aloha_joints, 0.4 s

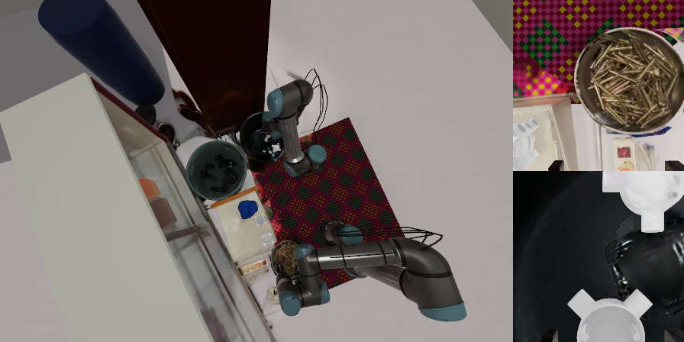R joints 10 -51 137 -176 -89 -32, 200 -611 47, 1 1 -100, 74 67 2, 81. L joints 83 -96 116 -108 -94 -7, 425 309 396, -4 -6 -100, 1 100 -6, 76. Camera 450 -31 1459, -6 -21 -98, -95 30 -1
[1.440, -1.680, 2.027, -1.887, -1.642, -0.114, 0.87, 0.172, -0.890, 2.397, -3.068, -1.560, -0.566, 0.92]

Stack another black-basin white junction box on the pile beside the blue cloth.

[1.653, -1.694, 1.983, -1.815, -1.633, 0.098, 0.87, 0.174, -0.820, 2.383, -3.127, -1.560, -0.564, 0.92]
